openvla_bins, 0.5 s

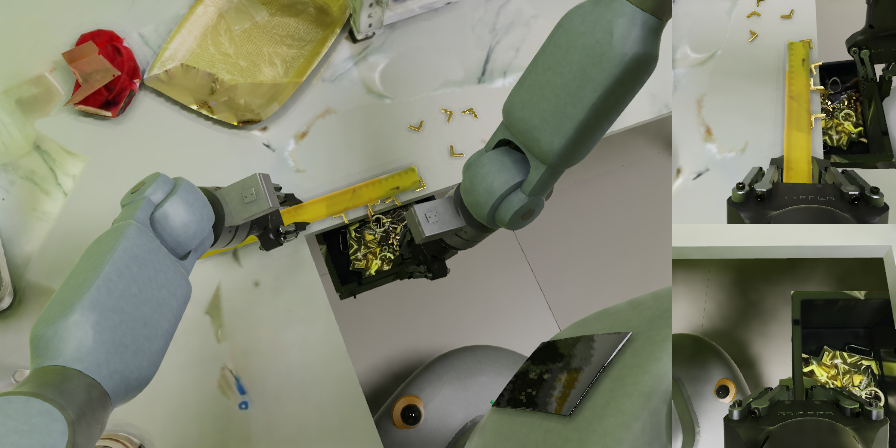R 91 77 1082, -36 41 84, -34 -89 29, 10. L -50 -15 1020, 44 -4 90, 33 94 -12, 31. Camera 978, 0 -31 -95

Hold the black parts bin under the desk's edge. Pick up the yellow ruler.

128 128 128 128 128 128 0 131 137 125 128 128 129 0
